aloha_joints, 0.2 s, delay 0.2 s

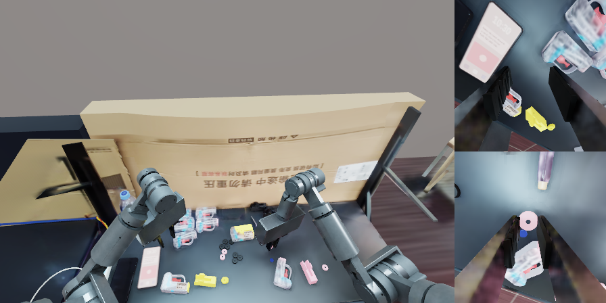R joints 133 -85 -106 -76 16 119 5, 482 -166 48, -4 10 -99, 47 -88 -10, 18. L joints 51 100 -60 -87 -9 130 -99, 474 208 101, 0 0 -100, 74 -67 1, 40. Torso joints 34. Base. Camera 57 1 806, 80 0 -61, 0 -100 1
[0.884, 1.737, -1.043, -1.511, -0.158, 2.269, -1.734, 0.42, 2.328, -1.489, -1.852, -1.321, 0.276, 2.079, 0.090, 0.19, 0.034, 0.000, 0.000, 0.000]

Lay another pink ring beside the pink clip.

[0.884, 1.737, -1.043, -1.511, -0.158, 2.269, -1.734, 0.41, 2.208, -1.233, -1.841, -1.698, 0.487, 2.261, 0.360, 0.17, 0.034, 0.000, 0.000, 0.000]
